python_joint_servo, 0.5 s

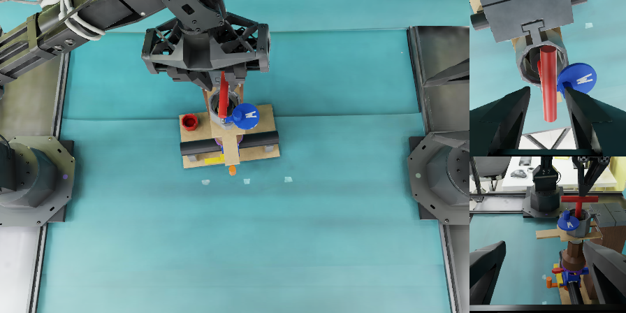R joints -10 -65 44 18 31 -16, 1 -230 403, 0 99 -14, 100 0 -1, 60. L joints 12 16 -40 -3 104 -75, 77 26 327, -3 -16 -99, -8 -98 16, 26. Camera -158 -3 784, 26 2 -96, 0 -100 -2
right.servo_j([-0.166, -1.134, 0.763, 0.317, 0.534, -0.285])
right.gripper.move(0.060)
left.servo_j([0.203, 0.280, -0.697, -0.056, 1.814, -1.317])
left.gripper.move(0.026)

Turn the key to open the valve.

left.servo_j([0.186, 0.273, -0.703, -0.024, 1.812, -1.348])
left.gripper.move(0.028)
